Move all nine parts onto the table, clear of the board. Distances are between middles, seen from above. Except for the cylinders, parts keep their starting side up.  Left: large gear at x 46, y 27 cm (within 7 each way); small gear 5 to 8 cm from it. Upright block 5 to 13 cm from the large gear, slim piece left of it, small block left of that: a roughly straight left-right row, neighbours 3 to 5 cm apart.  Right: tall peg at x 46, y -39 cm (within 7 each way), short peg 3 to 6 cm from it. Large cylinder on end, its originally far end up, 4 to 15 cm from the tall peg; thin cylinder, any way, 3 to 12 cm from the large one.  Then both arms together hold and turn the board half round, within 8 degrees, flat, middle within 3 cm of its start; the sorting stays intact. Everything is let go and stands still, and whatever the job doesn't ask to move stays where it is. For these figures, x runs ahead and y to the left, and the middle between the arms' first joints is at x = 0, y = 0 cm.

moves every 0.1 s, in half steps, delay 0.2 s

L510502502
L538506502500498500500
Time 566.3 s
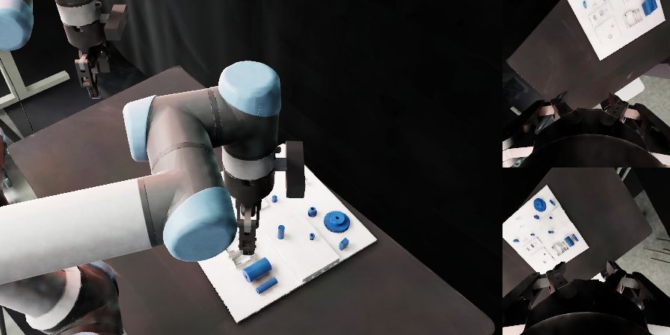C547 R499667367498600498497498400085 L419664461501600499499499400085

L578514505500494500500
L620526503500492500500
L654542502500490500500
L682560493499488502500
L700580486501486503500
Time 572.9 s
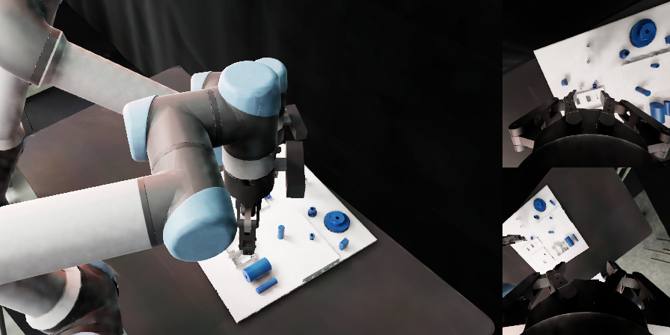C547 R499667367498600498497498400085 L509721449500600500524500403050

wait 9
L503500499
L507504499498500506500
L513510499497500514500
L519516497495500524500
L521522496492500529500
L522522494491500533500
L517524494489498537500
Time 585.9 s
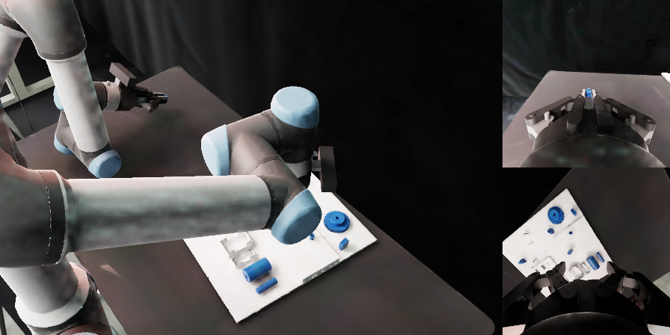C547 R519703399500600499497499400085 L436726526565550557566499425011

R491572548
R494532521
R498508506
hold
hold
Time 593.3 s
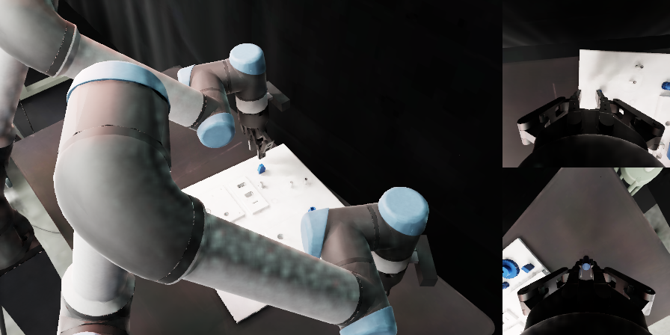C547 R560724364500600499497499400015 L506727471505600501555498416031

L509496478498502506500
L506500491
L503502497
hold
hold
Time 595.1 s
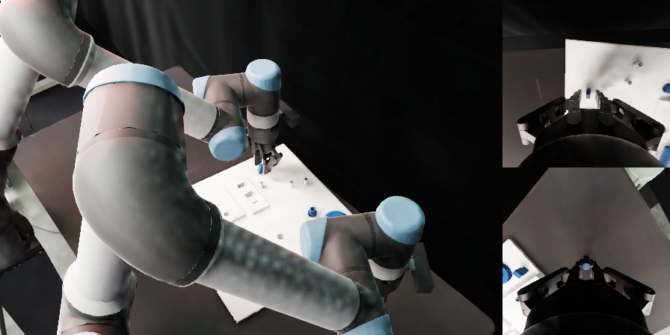C547 R560730364500600499497499400015 L508735467500600500559500419031

R500500500500500500519 L496504500500500500469
R500498500500500500519 L496502500500500500470
R500498500500500500511 L496500500500498500485
R502488501 L497492501500498500491
R502480501 L497482501500500500491
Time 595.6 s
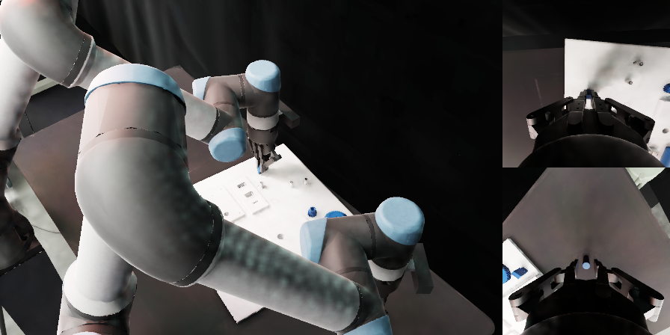C547 R560730364500600499497499400033 L508735466500600500559499419009

R502450501 L497452501500500500491
R500426500 L499424502
R485416531 L476416523
R471426562 L450424544
R476456555 L456452540
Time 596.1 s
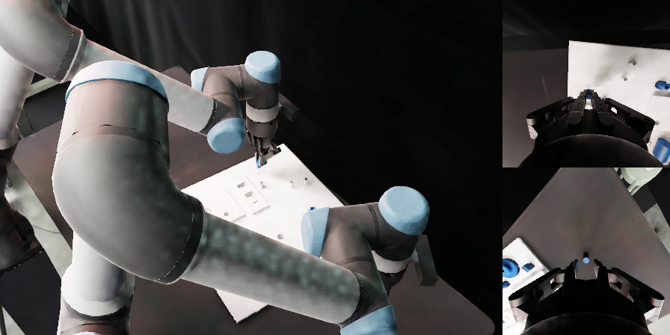C547 R560722365500600499497499400034 L507727467500600500559500419009

R491478522 L482476519
R502494501 L499494502
R502494501 L499494502
R502496501 L499494502
R502496501 L499494502
R502496501
hold
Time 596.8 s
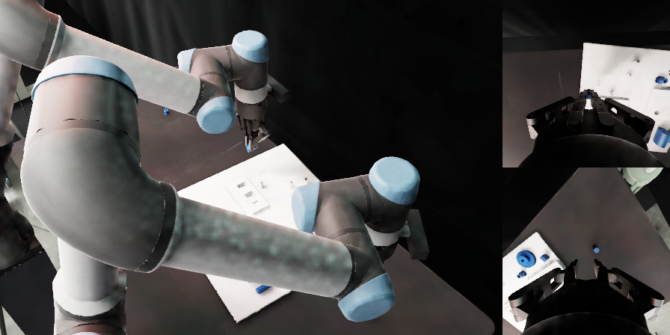C547 R556715372500600499497499400034 L501720472500600500559500419009

hold
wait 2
L477508531
L411524604
L326544680
L262554710
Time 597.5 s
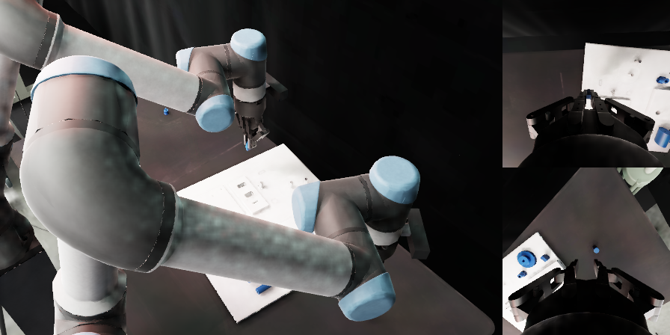C547 R556714372500600499497499400034 L498720476500600500559499419009

L334536634
L348530598
L391520562
L411516550
L480504513
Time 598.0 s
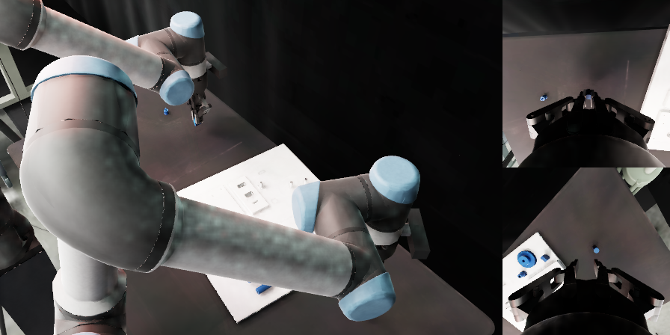C547 R556714372500600499497499400034 L459729509500600499559499419008

hold
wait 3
R493508523
R469524582
R437546651
R406560691
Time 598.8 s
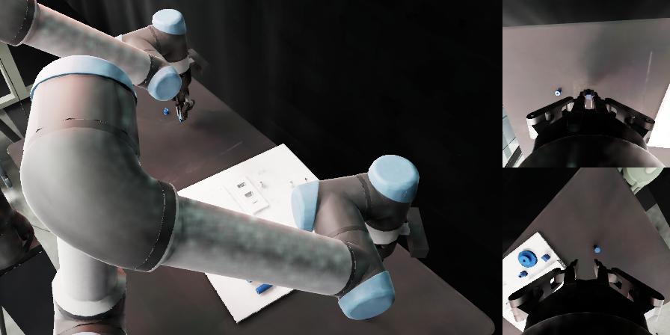C547 R555715375500600499497499400034 L452730513501600500559499419008

R394562682
R416546628
R456524560
R490508513
R500504500
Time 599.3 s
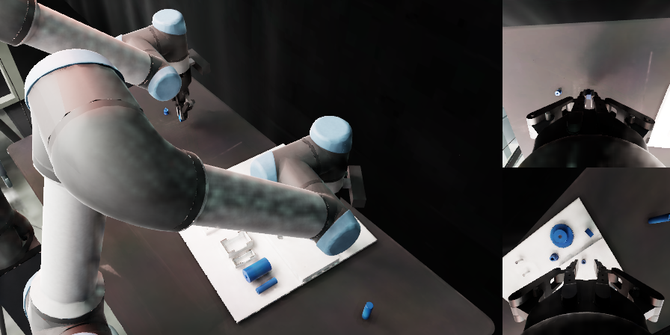C547 R537725409500600499497499400034 L452730513501600500559499419008

R500504500
R500504500
R501504498
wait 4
R498514499 L500510500
R498526499 L500522500
R498534499 L498532499
R500530500 L498528499
R498520499 L498520499
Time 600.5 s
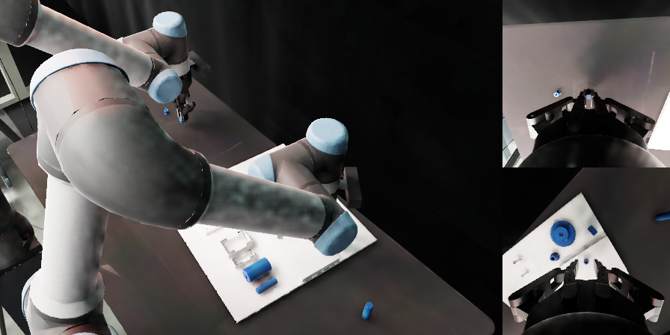C547 R536730410500600499497499400034 L452733513501600500559499419008

R498512499 L498514499
R498506499 L498510499
R500504500 L498506499
R498502499500500500466 L498502499499500502519
R498500499500500500466 L498502499499500502519
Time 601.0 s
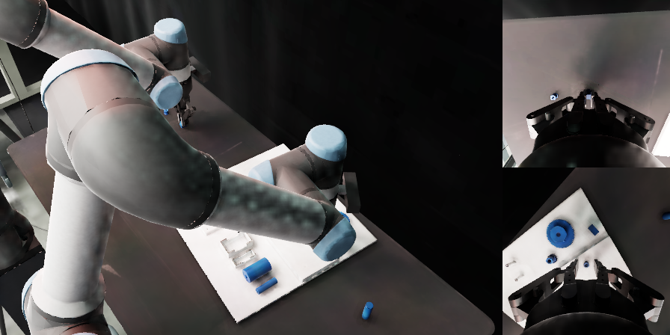C547 R536732410500600499497499400034 L452737513501600500559499419008

R500498500500500500467 L500500500500500500519
R500496500500500500482 L500498500500500500510
R500488500500500500489 L500488500
R500480500500500500489 L500480500
R500450500500500500489 L502450501
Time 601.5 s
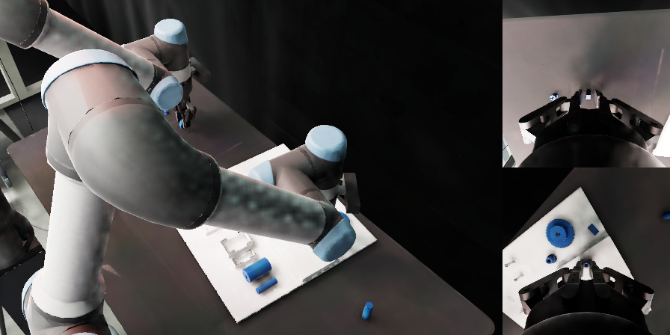C547 R536732410500600499497499400011 L451737512500600499559500419028

R500426500 L504424501
R511416468 L528414479501500498506
R521428437 L552422456501500498506
R520456445 L546454460501500498506
R509480478 L521476485
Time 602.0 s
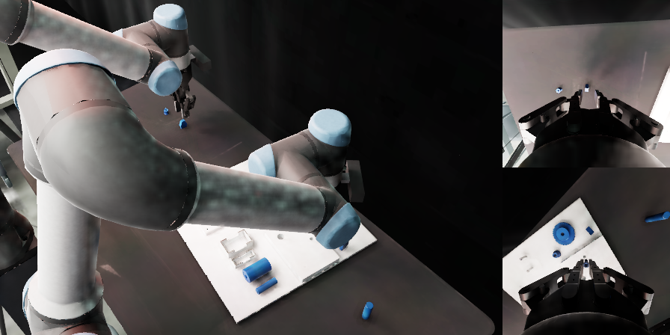C547 R538719405500600499497499400011 L455724509499600499559500419033

L504492501
L502494501
L502494501
L502494501
L502494501
L502496501
hold
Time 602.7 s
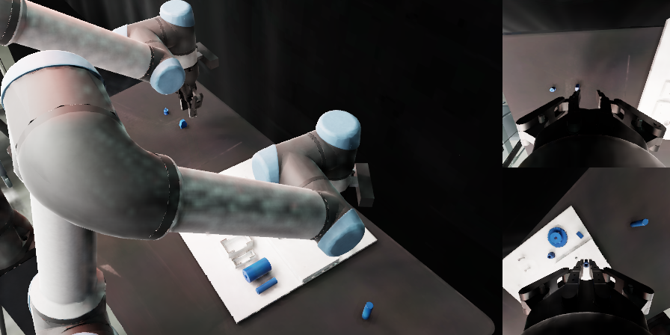C547 R539717402500600499497499400011 L457721507500600499559499419034

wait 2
R513506473
R544522406
R575540325
R579552273
R556550277
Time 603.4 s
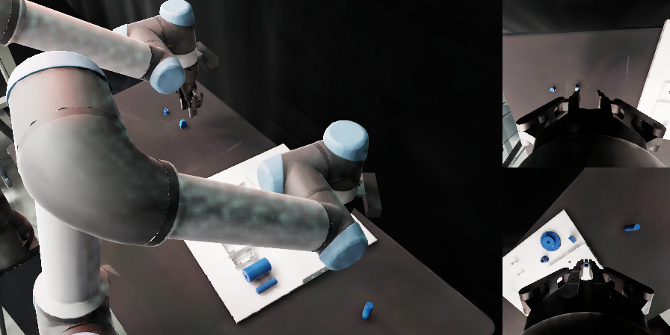C547 R543719392500600499497499400011 L458721507500600499559499419034

R528536339
R509518424
R501506481
hold
hold
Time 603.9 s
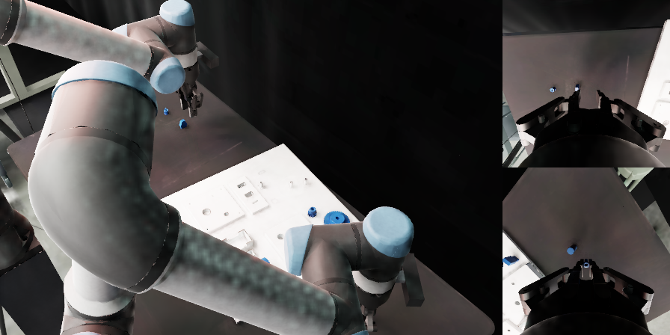C547 R553726356500600499497499400011 L458721507500600499559499419034

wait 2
L527500492
L598502460
L693506405
L767516336
L686516375
L690524335
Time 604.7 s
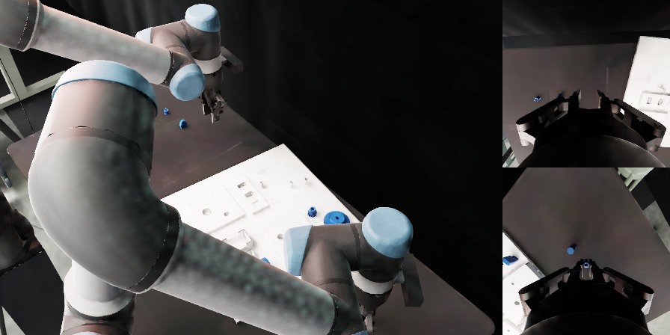C547 R553727356500600499497499400011 L480720496501600500559499420034

L701530286
L675528307
L635530311
L607530319
L606530312
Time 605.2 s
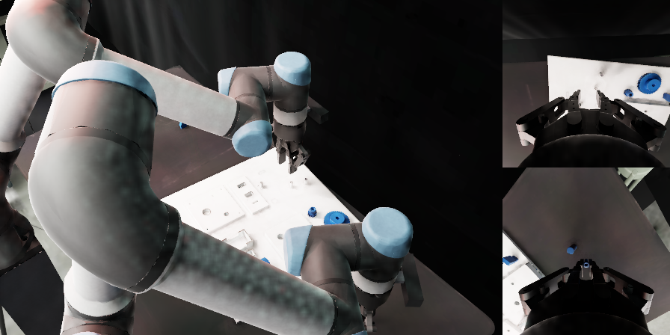C547 R553727356500600499497499400011 L524724456501600499559499420034

L542520411
L507514477
L496512499
L496512499
L496512499
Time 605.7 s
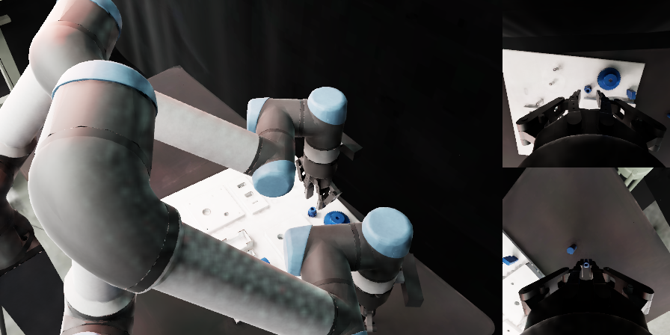C547 R553727356500600499497499400011 L539726432501600499559499419034

L496512499
L498508499
L498506499
hold
hold
hold
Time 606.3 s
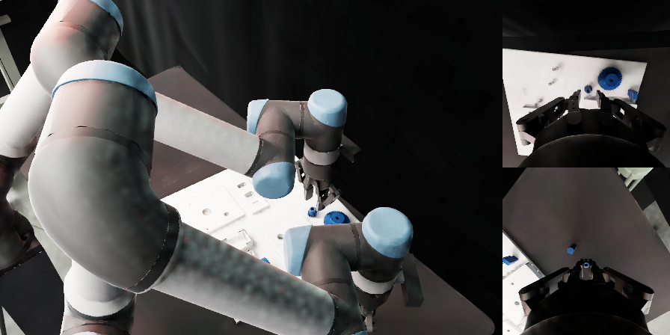C547 R553727356500600499497499400011 L538728431500600499559499419034

hold
R500512500 L500512500
R500524500 L500522500
R498532499 L500532500
R498528499 L500526500
R500520500 L500520500
R500514500 L500512500
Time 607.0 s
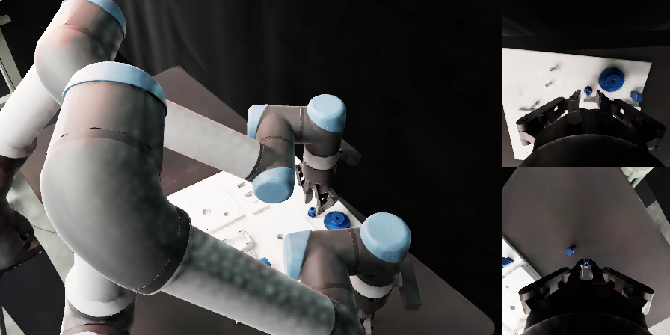C547 R553731356500600499497499400011 L538732431500600499559499419034

R500508500 L500506500
R500506500
R500502500500500500518 L497500501500500500466
R500502500500500500518 L499500502500500500466
R500500500500500500518 L500498500500500500467
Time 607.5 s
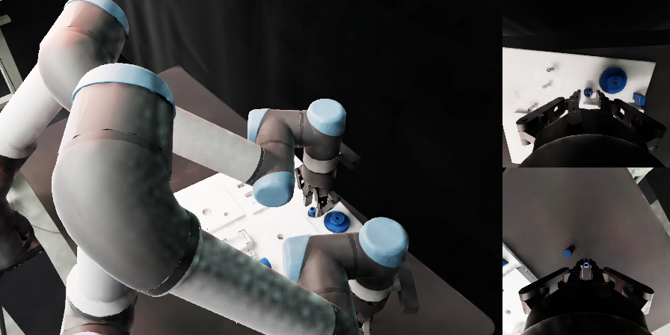C547 R553733356500600499497499400011 L538734431500600499559499419033

R500498500500500500509 L502496501500500500482
R500490500 L500488500500500500487
R500480500 L500478500500500500487
R502450501 L502448501500500500487
R502426501 L504422501
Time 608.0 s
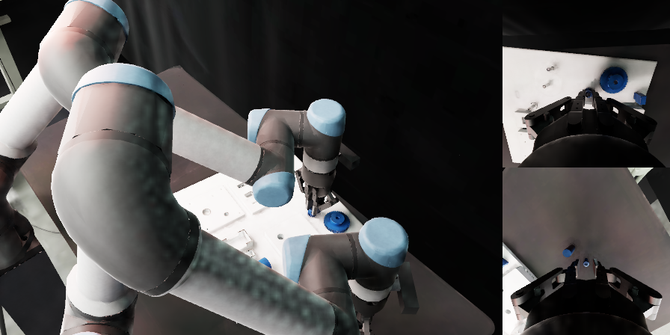C547 R553733356500600499497499400029 L538733431500600499559500419013

R474418517501516498540 L474412517
R443428535501532498540 L442422533
R451458532501528498540 L449450529
R479480515500512500528 L481474514
R499498502500500500516 L501492503
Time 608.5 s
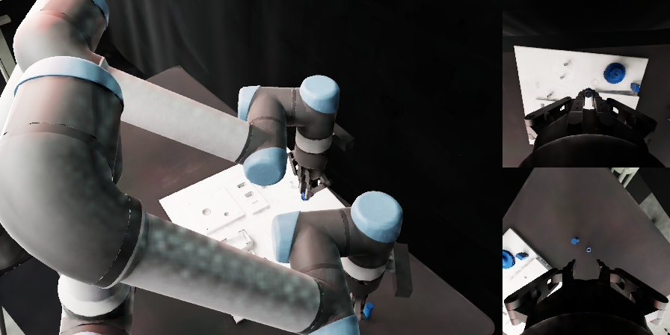C547 R547719359500600499485499401048 L532720434499600499559500419013

L501494503
L501494503
L501494503
L499496502
L499496502
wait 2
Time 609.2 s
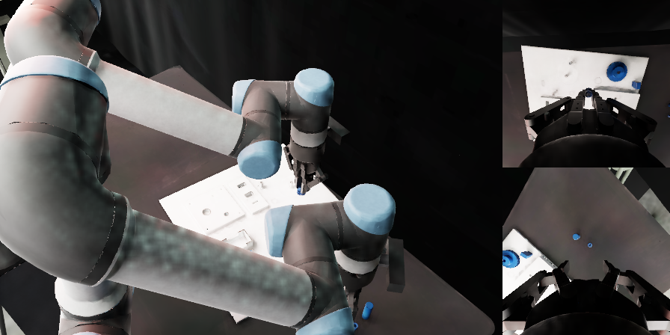C547 R545717360500600499483499402070 L531718435500600499559500419013

hold
L490500515
L459502559
L411504619
L357508669
L305512695
L259518696
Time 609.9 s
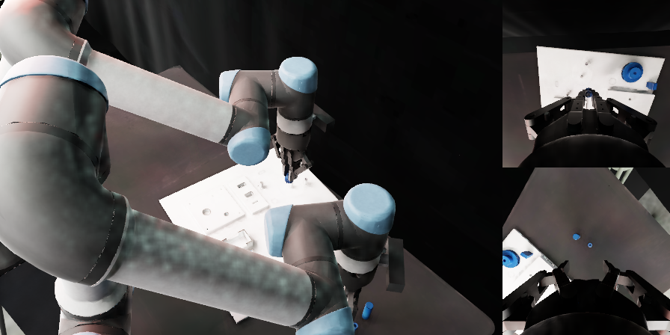C547 R545717360500600499483499402070 L517718453500600499559500419013

L334512623
L317516605
L282524597
L307520582
L318520556
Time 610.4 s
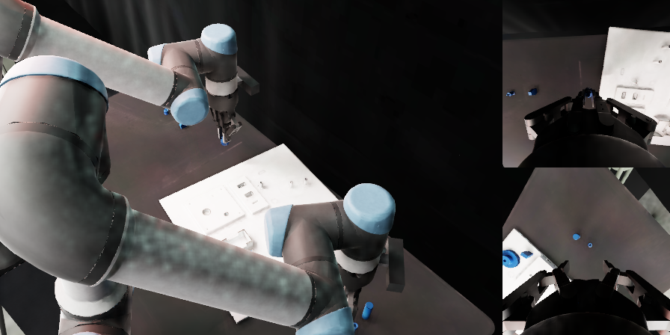C547 R545717360500600499483499402070 L476722483500600499559500419013

L308524539
L260532535
L316526512
L385518501
L451508499
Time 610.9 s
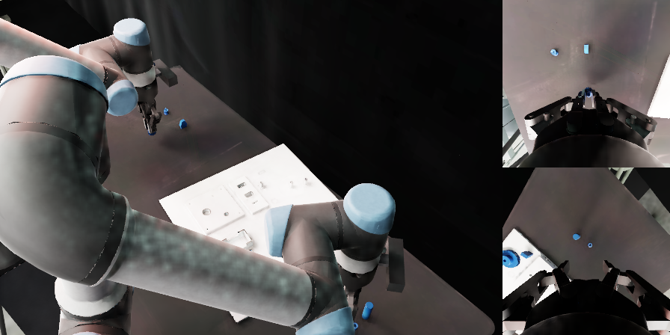C547 R545717360500600499483499402070 L424728496500600499559500419013

L487502499
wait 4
R497500501
R491504507500506500500
R481506516500514500500
R471512525500522500500
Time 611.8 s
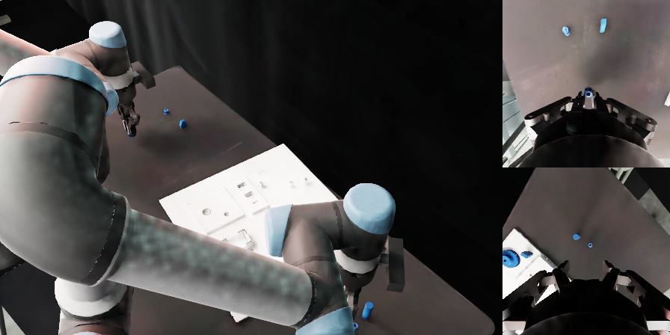C547 R545717361500600499482499402070 L417729496500600499559500419013

R460514529500528500500
R452518534500532500500
R444518538500536500500
R441520539500540500500
R435520538500542500500
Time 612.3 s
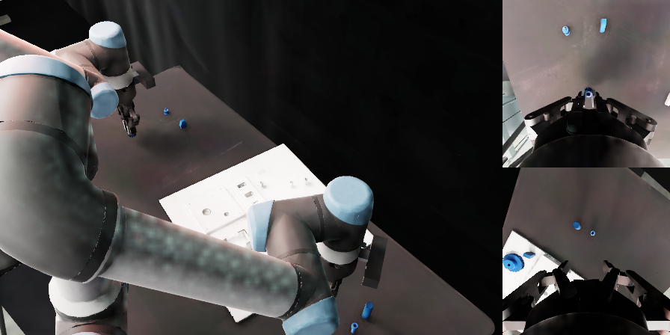C547 R537720367500600499463500407070 L417729496500600499559500419013

R434520536500542500500
R433520533500542500500
R434520530500542500500
R438520527500540500500
R441518524500536500500
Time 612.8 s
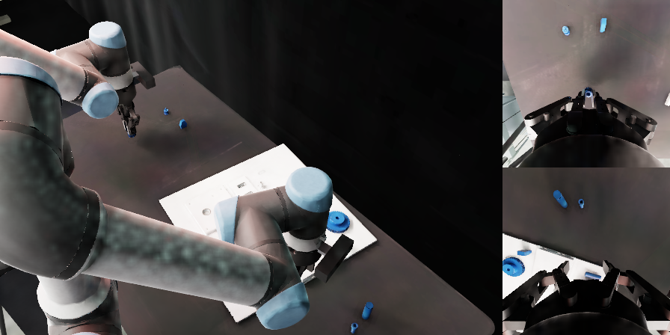C547 R523724375500600499435500424070 L417729496500600499559500419013

R449516520500530500500
R455514514500526500500
R467510508500520500500
R479508504500512500500
R490504503
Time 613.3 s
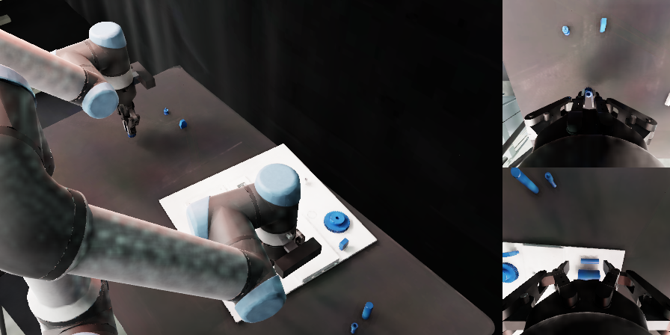C547 R511727380500600499418500443070 L417729496500600499559500419013

R496504500
R496504499
R498504499
R498502499
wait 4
R498514499 L500508500
R496526499 L501516498
R496534499 L501522498
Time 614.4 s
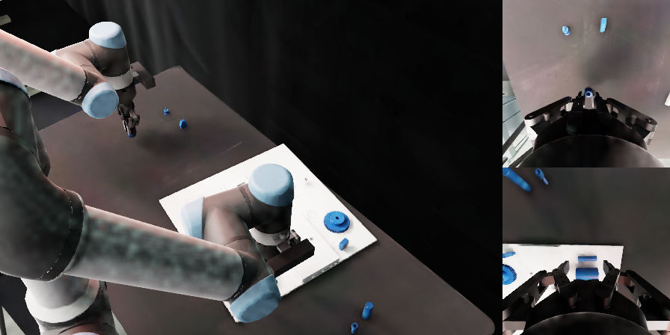C547 R510728381500600499416500445070 L417729496500600499559500419013

R496532499500498500500 L503522499
R498532499 L502520501
R498528499 L500516500
R498518499 L500512500
R498512499 L500512500
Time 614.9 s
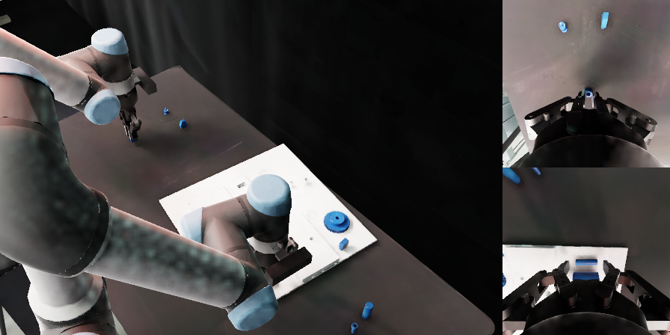C547 R509734381500600499417500445070 L418733496500600499559500419013

R500506500 L500508500
L500504500
R500500500500498500460 L500500500500500500518
R500500500500498500460 L500500500500500500518
R500498500500498500460 L500498500501500498518
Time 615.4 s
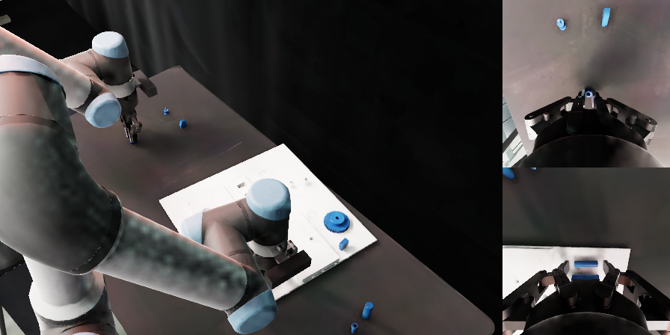C547 R509737381500600499417500445070 L417735496500600499559500419013

R500496500500500500460 L500498500501500498510
R500488500500500500460 L500490500
R502480501500500500460 L500480500
R502452501500500500460 L501450503
R502428501 L501426503
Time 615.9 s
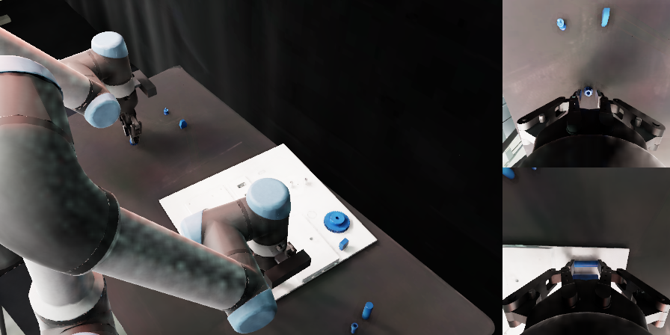C547 R508736380500600499417500444047 L417735495500600499559499419031

R537418500501484498490 L533418487500500500525
R571428501501466498490 L561426471500500500525
R563458499500472500490 L555454475501500498524
R526482500500488500490 L525478491501500498511
L504496501
